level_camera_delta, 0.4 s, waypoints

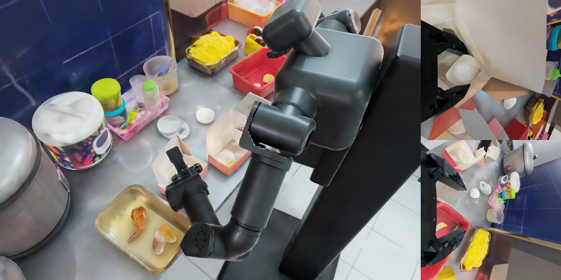R 233 830 1177, -83 56 8, 9 -2 100, 103. L -100 1104 722, -11 74 66, 88 -23 41, 78. Camera 1132, 0 78 63, 100 0 0

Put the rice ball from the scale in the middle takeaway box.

L500500500499501500515
